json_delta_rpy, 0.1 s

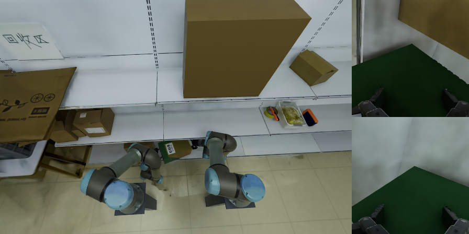R 583 -113 148, 34 66 -67, -75 -24 -62, 88. L 481 195 146, 63 -42 -65, 77 25 59, 88. Camera -87 43 1757, 53 -2 -85, -5 -100 -1

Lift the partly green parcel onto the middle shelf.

{"right": {"position": {"x": -2.0, "y": -2.4, "z": 4.8}}, "left": {"position": {"x": -1.6, "y": -1.7, "z": 5.5}}}
